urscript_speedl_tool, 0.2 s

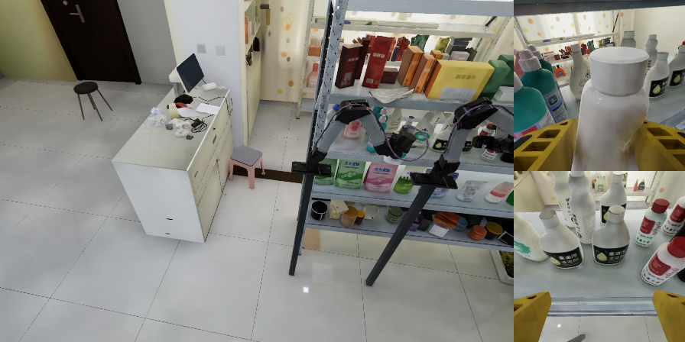R 1143 853 1107, 12 50 86, 99 0 -14, 94. L 742 848 1144, 53 9 84, 84 6 -54, 48. Camera 1031, 0 69 72, 100 0 0

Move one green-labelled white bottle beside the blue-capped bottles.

speedl(in_tool([0.000, 0.000, 0.000, 0.00, 0.00, 0.00]), a=5) # right
rq_move(1) # right
speedl(in_tool([-0.018, -0.114, -0.061, 0.12, -0.01, 0.11]), a=5) # left
rq_move(175) # left
